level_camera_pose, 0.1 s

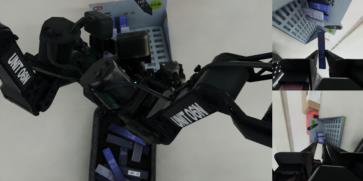R 4 660 353, -1 54 84, 10 84 -53, 33. L -14 686 390, 74 43 52, 8 -82 56, 18. Camera 838, 1 92 40, 100 -1 0
R501665338499554584510584447033 L496672347574543552508418556018

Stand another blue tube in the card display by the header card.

R501666340498554584510584447000 L496672347574543552508418556000
